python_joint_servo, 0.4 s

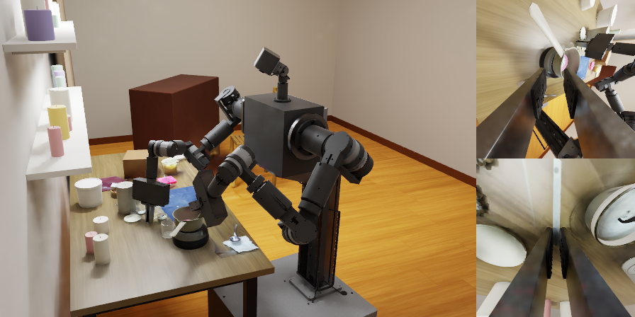R joints 145 -89 42 68 38 -97 12, 548 -234 14, 15 10 -98, -56 83 0, 7. L joints -131 -76 122 -106 -70 94 -59, 484 157 207, 0 -70 -72, 0 -72 70, 19. Torso joints 503. Base. Head -32 60. Camera 971 1348 861, -44 -83 -34, -88 47 0
right.servo_j([2.534, -1.561, 0.725, 1.193, 0.665, -1.690, 0.211])
right.gripper.move(0.007)
left.servo_j([-2.289, -1.320, 2.125, -1.856, -1.223, 1.645, -1.025])
left.gripper.move(0.019)
torso.move(0.503)
base.move(0.000, 0.000, 0.000)
head.move(-0.550, 1.049)

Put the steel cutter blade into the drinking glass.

right.servo_j([2.548, -1.562, 0.732, 1.203, 0.674, -1.720, 0.219])
right.gripper.move(0.000)
left.gripper.move(0.020)
base.move(0.000, 0.000, 0.001)
head.move(-0.548, 1.046)
